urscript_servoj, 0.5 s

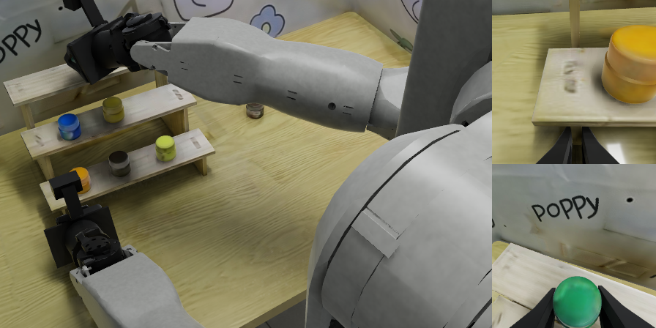R joints -34 -7 39 72 -38 -33 -28, 796 39 224, 85 16 -50, 19 -98 1, 35. L joints 3 5 -7 -76 2 13 5, 673 167 22, 89 -17 -42, -19 -98 0, 8. Torso joints -240. Base. Camera -99 436 909, 54 -46 -71, -64 -77 0
servoj([-0.5884, -0.1147, 0.6819, 1.2615, -0.6718, -0.5778, -0.4941]) # right
rq_move(157) # right
servoj([0.0550, 0.0789, -0.1209, -1.3202, 0.0395, 0.2287, 0.0947]) # left
rq_move(233) # left
set_torso([-0.240])
set_base([0.000, 0.000, 0.0000])

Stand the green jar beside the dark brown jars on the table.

servoj([-0.4865, -0.1943, 0.6266, 1.4139, -0.6903, -0.6065, -0.5566]) # right
rq_move(255) # right
rq_move(255) # left
set_base([0.000, 0.000, -0.0006])
